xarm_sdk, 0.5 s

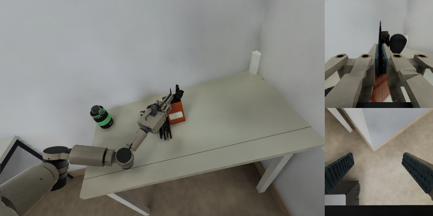R 449 -434 -203, 41 -2 -91, -1 -100 2, 76. L 701 346 159, 100 -7 -2, -7 -100 -3, 5. Base. Head 32 50. Camera 297 22 624, 51 49 -70, 47 -84 -25
right.set_servo_cartesian([449.1, -433.7, -202.5, 178.5, -24.1, 0.1])
right.set_gripper_position(850)
left.set_servo_cartesian([700.9, 346.1, 159.2, -123.2, -88.3, -60.7])
left.set_gripper_position(58)
base.move(0.0, 0.0, 0.0)
head.move(32.0, 49.8)

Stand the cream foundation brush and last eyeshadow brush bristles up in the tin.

right.set_servo_cartesian([448.9, -433.7, -202.6, 178.5, -24.1, 0.2])
left.set_servo_cartesian([701.3, 345.4, 157.5, -121.7, -88.1, -62.3])
left.set_gripper_position(278)
head.move(31.9, 49.9)
